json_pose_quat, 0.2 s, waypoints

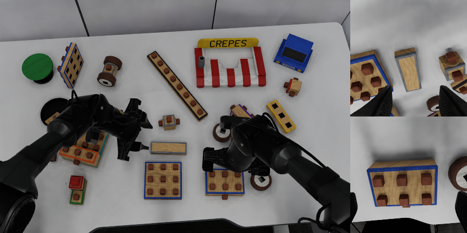R 254 -161 90, -1 5 -100, -14 -99 -5, 99. L 347 42 89, 5 -44 -89, 96 -23 17, 46. Camera 24 -13 940, 40 -2 -92, -6 -100 0
{"right": {"position": [0.254, -0.161, 0.090], "rotation": [0.024, -0.997, 0.072, 0.007], "gripper": 0.099}, "left": {"position": [0.347, 0.042, 0.089], "rotation": [0.197, 0.775, 0.589, -0.117], "gripper": 0.046}}

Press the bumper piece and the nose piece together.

{"right": {"position": [0.263, -0.155, 0.073], "rotation": [0.003, -0.999, 0.046, 0.003]}, "left": {"position": [0.346, 0.032, 0.077], "rotation": [0.184, 0.742, 0.624, -0.160]}}
